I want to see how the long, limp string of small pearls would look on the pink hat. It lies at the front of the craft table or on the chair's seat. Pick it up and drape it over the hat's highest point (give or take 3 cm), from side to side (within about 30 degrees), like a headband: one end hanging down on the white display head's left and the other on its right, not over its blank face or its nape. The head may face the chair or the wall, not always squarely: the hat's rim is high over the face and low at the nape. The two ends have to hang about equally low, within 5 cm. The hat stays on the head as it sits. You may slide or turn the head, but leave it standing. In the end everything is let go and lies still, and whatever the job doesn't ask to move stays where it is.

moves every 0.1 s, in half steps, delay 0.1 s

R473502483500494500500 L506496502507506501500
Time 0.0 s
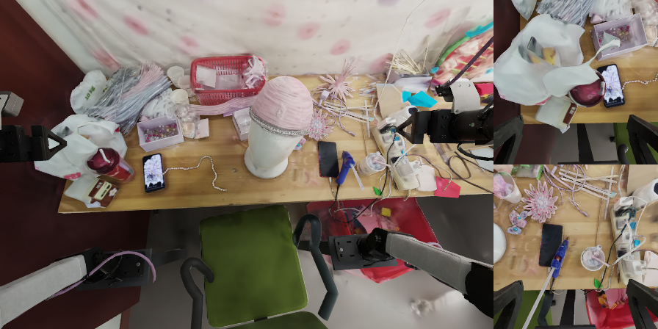C569 R608603314498589546600500505090 L387604300498589546600499506090

R447504466500490500500 L509492505513510503500
R408508444500480500494 L518486507524518502500
R387506429500476500494 L528478507533526501500
R377512426500470500494 L538468514545538496500
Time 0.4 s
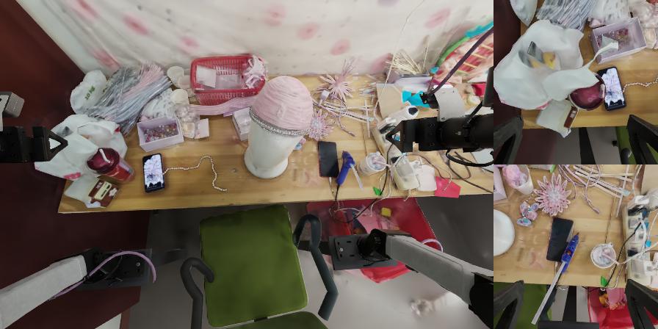C569 R598604309493589545599500515086 L388604300499586550600500502090

R376520430499470502500 L546462520552546494500
R377528439497472500500 L554458526564556488500
R375530448498472499500 L565454531572564485500
R373530462500478500494 L577448533580570476500
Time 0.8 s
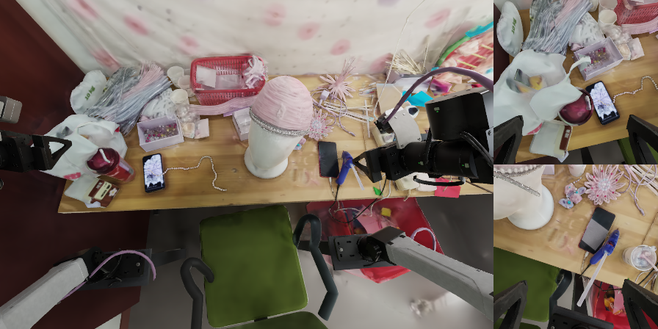C569 R575608296482590540591500540082 L393601301513573567599498484090

R370532472504482501494 L588438535587576471500
R365538487504490501494 L592436533586578465500
R360542493505494504500 L593432528586578460500
R357542500506500505495 L587432520579572459500
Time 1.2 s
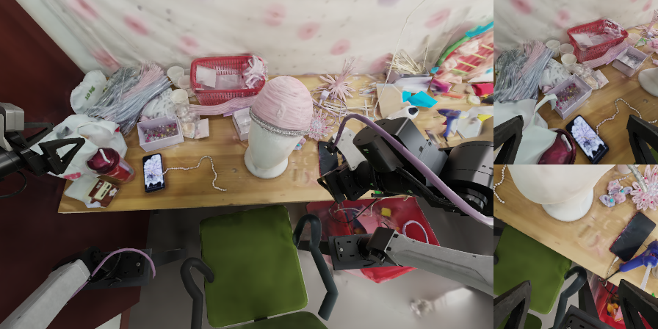C569 R553614288478591534582499557074 L404600306545543579588492454090

R353544505508504506500 L580430510573566459500
R353542511509510508500 L571430502561556465500
R353536518509514510500 L564436498552550468500
R369524523510516513500 L555444494545542475500
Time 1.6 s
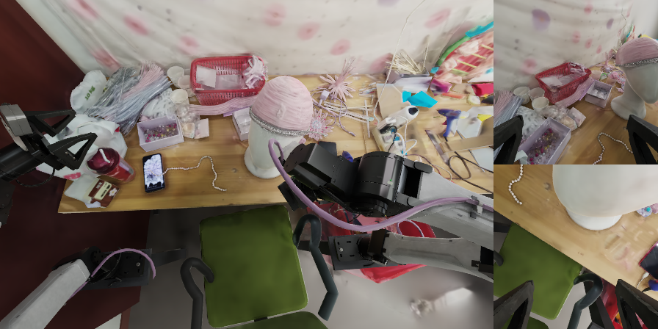C569 R531626286480593531580497560070 L413596310569508572572491431090

R386518522510516513500 L546452489538536477500
R428504518508514512500 L534458484530526486500
R459492515508510509500 L525460479525518492500
R481484513509508508500 L516466477518510497500
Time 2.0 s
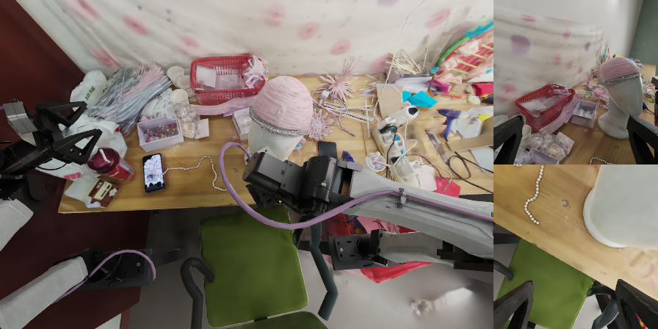C569 R516631287479592533583498556070 L418593312579491561560493421090

R488482511508506506500 L513478482511506499500
R490486509506504505500 L507494488
R488486508506502505500 L506500492
R489488507505502504500 L505504494
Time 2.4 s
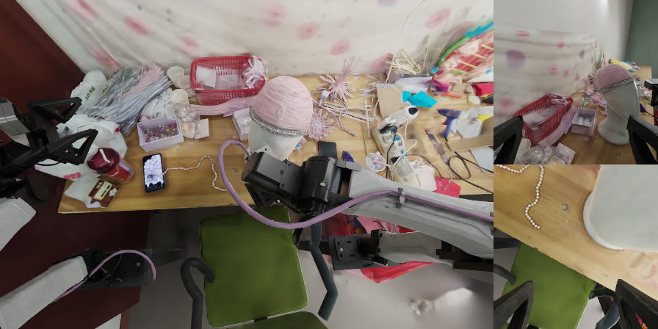C569 R515630288479591535584499554070 L419589310580486558558498419090

R492492504 L504504495
R496498502 L503504497
hold
R500506500
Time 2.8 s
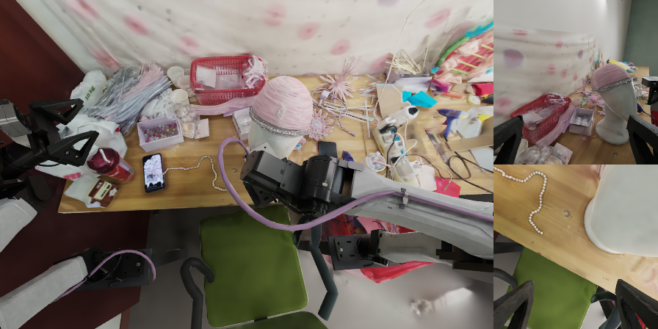C569 R514629289477590537585499553070 L420590309581487557557497418090

hold
hold
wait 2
R473506504500500500494
R445512509500500500494
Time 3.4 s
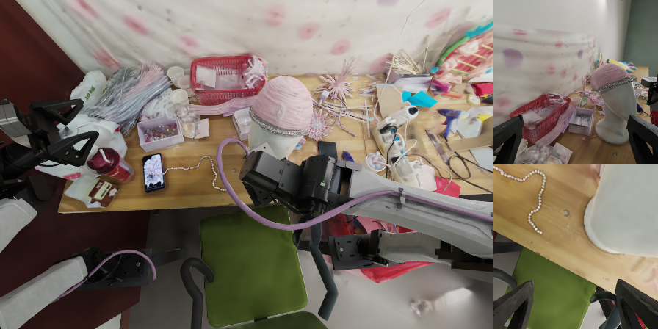C569 R514629289478590537585499553069 L420590309581487557557497418090

R412530515500500500494
R395544514
R392562517500504500495
R392572520
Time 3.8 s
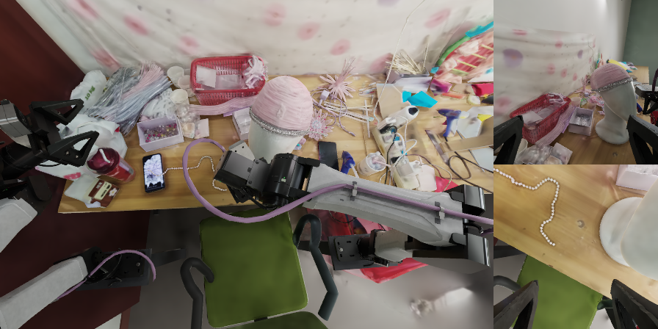C569 R499635291478590537584499554062 L420590309581487557557497418090

R407576527500508500500
R421574533500512500500
R442560532502512501500
R459548528502510501500
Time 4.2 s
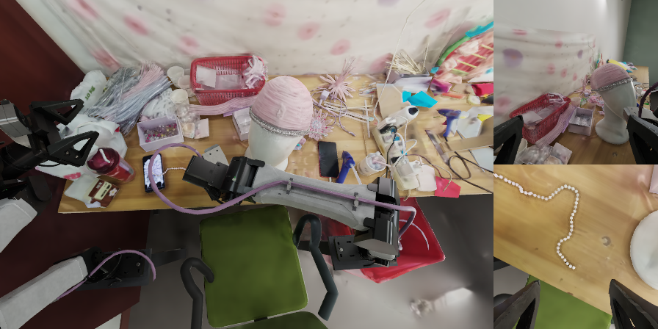C569 R484648295480591537586498551059 L420590309581487557557497418090

R481526520502508501500
R493510515
R502500510
R504498508
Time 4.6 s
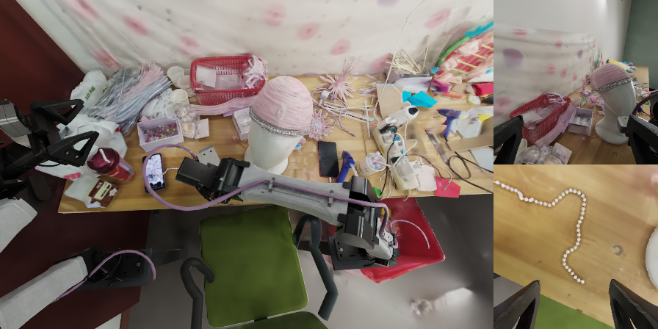C569 R479653297481591538587498549059 L420590309581487557557497418090

R504498508
R504500508
R503500505
R502500504
R502500504
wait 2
R495524519500502500495
R485548534500502500495
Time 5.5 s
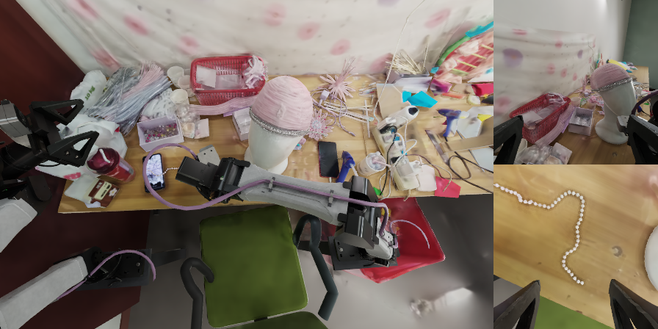C569 R479653298481590538588498548058 L420590309581487557557497418090

R484548531498502499494
R484562531498500499494
R481564529498498499494
R476564529500496503494
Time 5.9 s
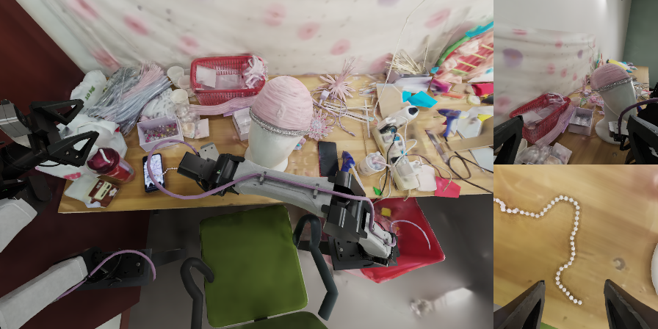C569 R478661303483591539589498545050 L420590309581487557557497418090

R476576529499496502494
R478582526499496502494
R479572519499496502494
R481558510499496502494
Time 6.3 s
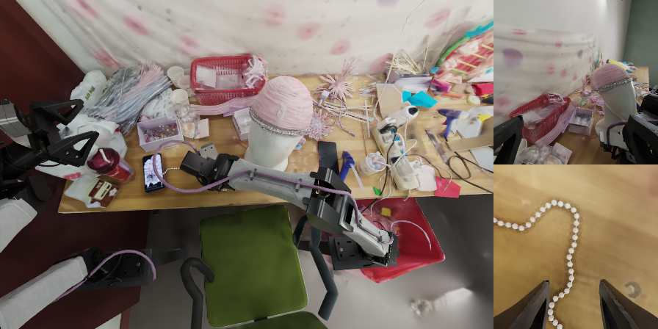C569 R476672309484591539590497543041 L420590309581487557557497418090

R485532503499494504494
R486512498499494504494
R491508498499494502494
R497510495497496500494
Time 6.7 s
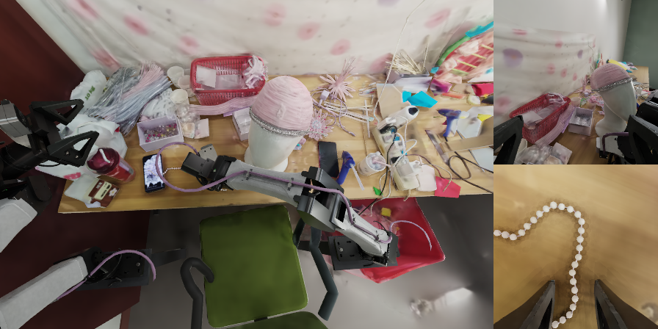C569 R474677310482590540590498544032 L420590309581487557557497418090

R498510493496496499494
R498510493496496499494
R499510494497496497494
R499508494498496499494
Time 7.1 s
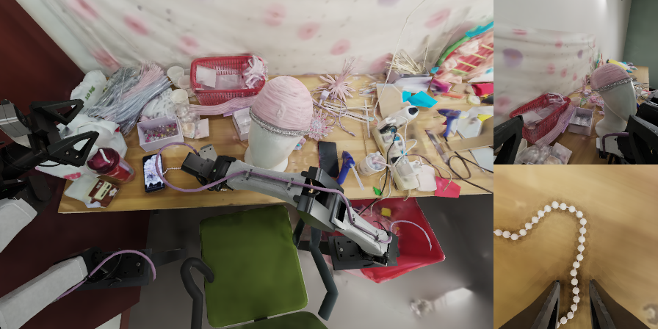C569 R474677310482590540590498544024 L420590309581487557557497418090

R500506497498498499494
R503506497498498499494
R503506497498500499494
R504504498498500499494
